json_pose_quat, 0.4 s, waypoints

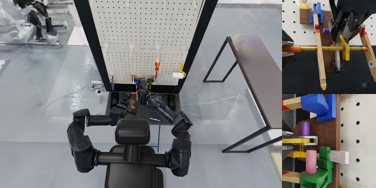R 617 -48 286, 80 0 -60, 0 -100 0, 19. L 591 71 257, 94 -33 0, 1 1 -100, 14. Camera -149 -43 1369, 55 1 -83, 3 -100 1
{"right": {"position": [0.617, -0.048, 0.286], "rotation": [0.002, 0.895, 0.002, 0.447], "gripper": 0.019}, "left": {"position": [0.591, 0.071, 0.257], "rotation": [0.413, -0.403, 0.580, -0.575], "gripper": 0.014}}

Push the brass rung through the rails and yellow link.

{"right": {"position": [0.618, -0.048, 0.286], "gripper": 0.020}, "left": {"position": [0.589, 0.063, 0.257], "rotation": [0.406, -0.404, 0.579, -0.580], "gripper": 0.000}}
